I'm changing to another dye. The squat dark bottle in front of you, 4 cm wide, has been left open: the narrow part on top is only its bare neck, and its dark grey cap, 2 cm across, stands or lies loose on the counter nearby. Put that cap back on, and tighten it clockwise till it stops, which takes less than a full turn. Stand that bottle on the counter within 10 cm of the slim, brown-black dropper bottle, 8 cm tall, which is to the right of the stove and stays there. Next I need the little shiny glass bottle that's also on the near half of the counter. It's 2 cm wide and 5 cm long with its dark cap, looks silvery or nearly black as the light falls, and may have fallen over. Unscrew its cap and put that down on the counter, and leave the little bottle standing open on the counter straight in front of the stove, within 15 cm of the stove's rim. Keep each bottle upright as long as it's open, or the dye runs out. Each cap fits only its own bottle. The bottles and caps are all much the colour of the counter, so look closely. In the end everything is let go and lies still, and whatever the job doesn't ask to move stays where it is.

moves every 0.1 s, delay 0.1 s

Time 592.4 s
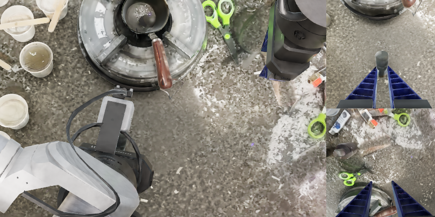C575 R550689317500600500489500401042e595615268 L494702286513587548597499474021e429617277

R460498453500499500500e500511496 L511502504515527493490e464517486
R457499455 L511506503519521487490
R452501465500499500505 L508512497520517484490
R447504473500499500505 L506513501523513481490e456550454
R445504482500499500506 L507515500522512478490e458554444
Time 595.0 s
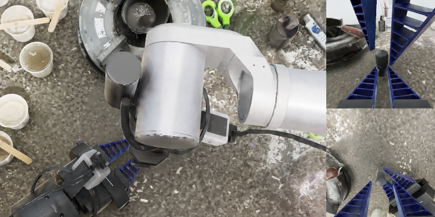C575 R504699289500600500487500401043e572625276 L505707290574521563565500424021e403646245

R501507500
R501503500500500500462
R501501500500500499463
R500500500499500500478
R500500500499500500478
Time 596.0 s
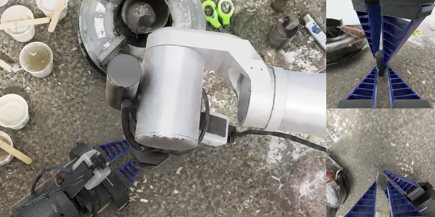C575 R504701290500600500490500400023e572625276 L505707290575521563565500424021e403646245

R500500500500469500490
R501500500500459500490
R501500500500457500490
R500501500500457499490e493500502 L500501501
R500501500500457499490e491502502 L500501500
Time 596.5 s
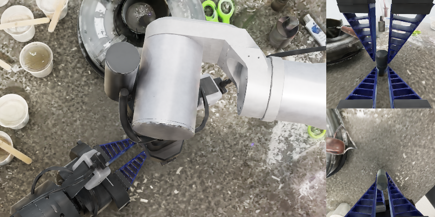C575 R504701290500600500555500416023e571622278 L505707290575521563565500424021e403646245

R500500500499457500490 L500501500e499503495
R500500500500457500490 L500502500e499503495
R500500500500457500490 L499504500
R500501499500466499490 L500503500
R501501500500476499490e495502500 L501502500
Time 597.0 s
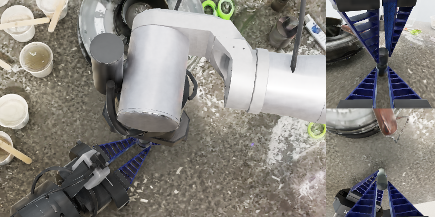C575 R504701290500600500598500482023e567621279 L505708290574521564565500424021e403647244

R501501499500488500490e498504499 L501504499
L500507499
L500505499
hold
hold
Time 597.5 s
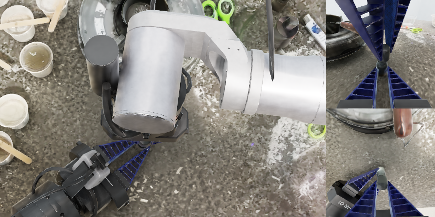C575 R504701290500600500600500498023e566621279 L505710291574521564565500424021e404648244

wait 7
R500497501 L500501500
R501495500 L500502500
R509495500 L499506501
R517496500 L499508500
R529503498 L499509500
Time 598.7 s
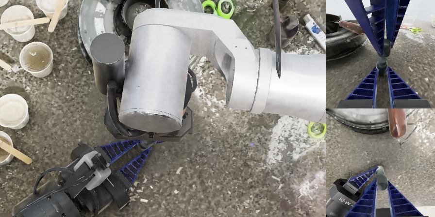C575 R507700290500600500600500497023e569621278 L505711290575520563565500424021e405648243

R537509496 L499509500
R538516493 L499506500
R534521489 L499505500
R524524489 L499502500500499500530
R515526491 L499501500500499500530
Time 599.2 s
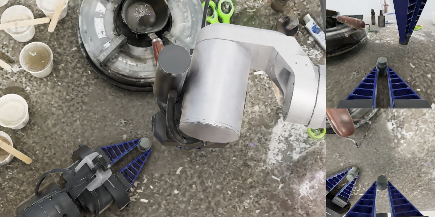C575 R523706288499600501600501497023e583622273 L505714290575521563565500424024e406650243

R506522495e501516493 L499500499500500500524
R504518498e498515495 L499500500500500500505
R499510499 L494498497
R500506500 L491495494
R500503500500500499520 L486493488
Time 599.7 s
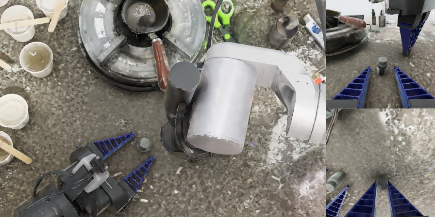C575 R526715287500600500600500497023e585627270 L504713290574520564565500424050e405649242

R500502500500500499520 L483490484
R500501500500499500516 L482491484
L484491486e482491486
L488494490e486494487
L492496494
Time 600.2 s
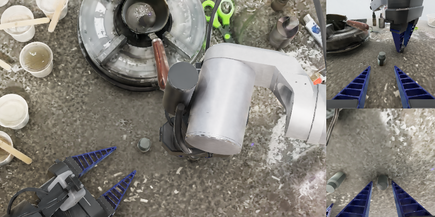C575 R526715287500600500600500497041e585627270 L496708283574520564565500424050e397645238

L497498497
L498500498
L499500499
hold
hold
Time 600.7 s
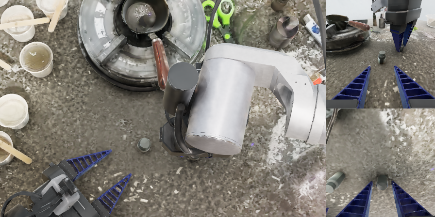C575 R526715287500600500600500498041e585627270 L495707282574520564565500424050e396644236

hold
R500493500
R500485500
R499472501
R499464501
R498469502
R498478502
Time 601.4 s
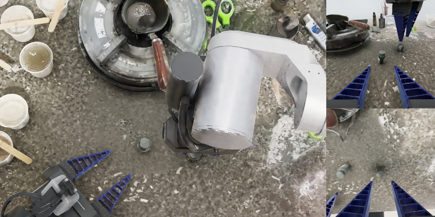C575 R526704286500600500600500498041e586622271 L494707281574521564565500424050e396644236

R499489501
R499496502
hold
hold
hold
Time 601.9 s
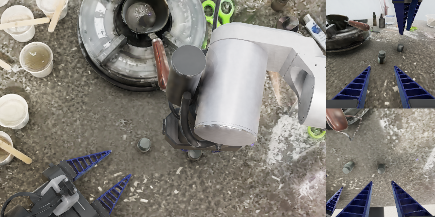C575 R526701286500600500600500498041e587620272 L494707281574521564565500424050e396644236

hold
hold
hold
hold
hold
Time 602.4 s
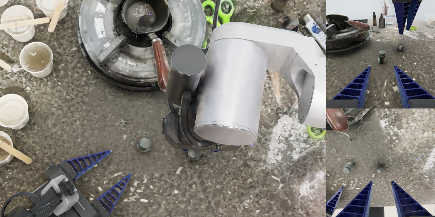C575 R526700287500600500600500498041e587620272 L494707281574521564565500424050e396644236

hold
hold
hold
hold
hold
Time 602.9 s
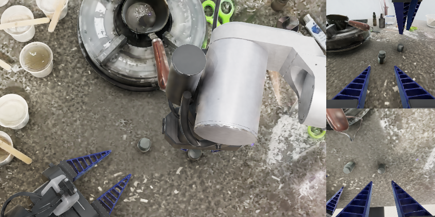C575 R526700287500600500600500498041e587620272 L494707281574521564565500424050e396644236

done
